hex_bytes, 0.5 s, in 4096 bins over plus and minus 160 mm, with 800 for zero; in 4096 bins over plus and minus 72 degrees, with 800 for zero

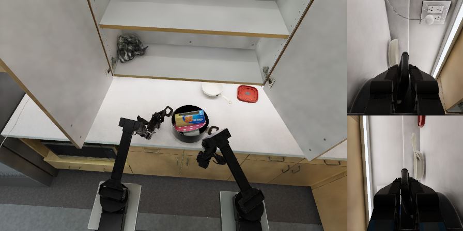R 285 1085 588, 46 1 89, 0 100 0, 12. L -37 1091 759, 46 2 89, 1 -100 2, 14. Camera 1183, 2 83 55, 100 -2 0

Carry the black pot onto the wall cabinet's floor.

8206D87DD8027CD805FFF7D291E76A80A82D802FFF
